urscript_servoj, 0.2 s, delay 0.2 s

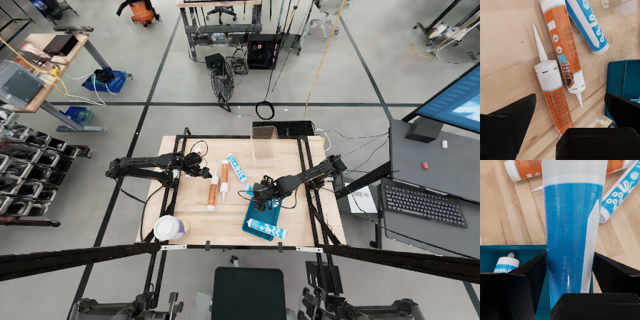R joints 23 96 80 -53 17 37, -97 -86 164, 15 43 -89, 95 -32 0, 47. L joints 11 54 38 -41 8 -65, 15 211 134, -4 -57 -82, -28 -78 56, 79. Camera -296 -1 1031, 42 1 -91, 1 -100 -1
servoj([0.4075, 1.6734, 1.4026, -0.9221, 0.3026, 0.6533]) # right
rq_move(104) # right
servoj([0.1964, 0.9380, 0.6676, -0.7132, 0.1482, -1.1321]) # left
rq_move(3) # left

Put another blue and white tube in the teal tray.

servoj([0.4147, 1.7112, 1.2114, -0.6980, 0.3090, 0.6489]) # right
rq_move(248) # right
rq_move(1) # left
